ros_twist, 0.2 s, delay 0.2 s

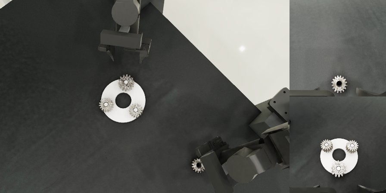R 221 -129 107, 55 45 -70, 63 -78 -1, 74. L 262 242 86, 63 -22 -74, -32 -95 0, 73. Camera 362 95 846, -13 -14 -98, -73 68 0

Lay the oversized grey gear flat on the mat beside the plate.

right_twist: {linear: {x: 0.015, y: 0.012, z: -0.026}, angular: {x: -0.02, y: 0.01, z: 0.00}}
right_gripper: {position: 0.074}
left_twist: {linear: {x: -0.001, y: 0.000, z: 0.002}, angular: {x: 0.00, y: 0.00, z: 0.00}}
left_gripper: {position: 0.073}
